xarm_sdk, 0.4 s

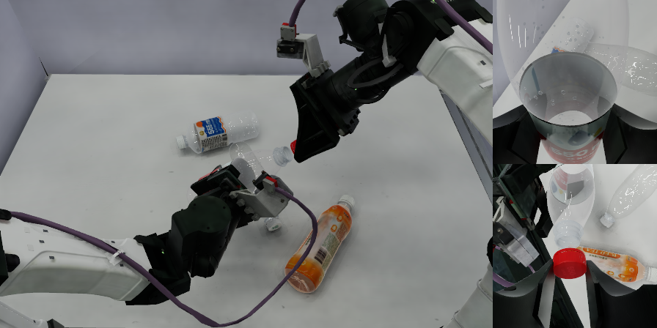R 270 -82 272, 3 68 -74, 83 -43 -36, 30. L 293 36 153, 93 -33 -14, -34 -64 -69, 52. Camera -115 4 709, 63 0 -78, 0 -100 0
right.set_servo_cartesian([270.2, -81.7, 271.8, -154.2, -35.2, 47.0])
right.set_gripper_position(278)
left.set_servo_cartesian([293.3, 36.1, 153.4, -101.8, -45.4, -101.1])
left.set_gripper_position(482)

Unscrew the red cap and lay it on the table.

right.set_servo_cartesian([272.7, -88.8, 285.8, -155.8, -37.4, 48.5])
right.set_gripper_position(0)
left.set_servo_cartesian([295.1, 37.6, 152.8, -101.9, -45.7, -101.0])
left.set_gripper_position(112)
